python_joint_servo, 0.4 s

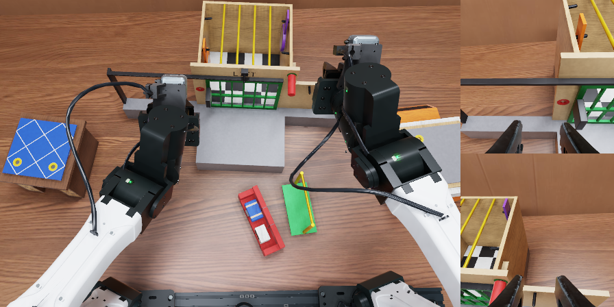R joints 20 72 63 -19 15 12, 394 -157 295, 89 4 -45, 1 -100 -6, 25. L joints -28 71 48 -6 -23 -9, 370 128 229, 89 -4 -45, -6 -100 -3, 25. Camera 32 31 893, 33 0 -94, -2 -100 0
right.servo_j([0.347, 1.255, 1.106, -0.339, 0.262, 0.213])
right.gripper.move(0.025)
left.servo_j([-0.490, 1.240, 0.837, -0.099, -0.401, -0.165])
left.gripper.move(0.025)

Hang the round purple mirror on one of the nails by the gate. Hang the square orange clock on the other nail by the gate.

right.servo_j([0.403, 1.489, 1.353, -0.403, 0.349, 0.267])
right.gripper.move(0.024)
left.servo_j([-0.522, 1.438, 1.169, -0.293, -0.407, -0.233])
left.gripper.move(0.024)
